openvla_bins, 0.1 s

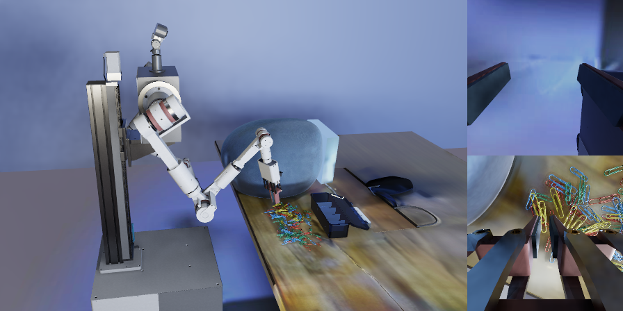R 175 183 1925, 21 85 49, 60 28 -75, 12. L -169 313 2667, 30 88 38, 18 34 -92, 78. Base. Camera 873, 0 -94 -34

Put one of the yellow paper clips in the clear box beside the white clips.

129 129 128 128 127 128 38 128 128 128 128 128 128 255 128 128 128
